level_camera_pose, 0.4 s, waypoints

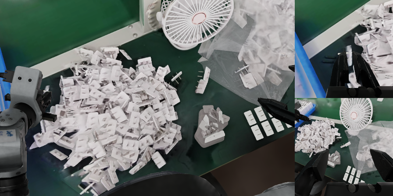R 226 532 160, -61 57 55, 71 8 70, 80. L -224 694 190, 12 77 62, 98 0 -19, 12. Camera 737, 0 97 25, 100 0 0
R556633290439557555571508570080 L444674298512577562598500481012

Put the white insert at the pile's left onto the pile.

L451668297513577562598499481005
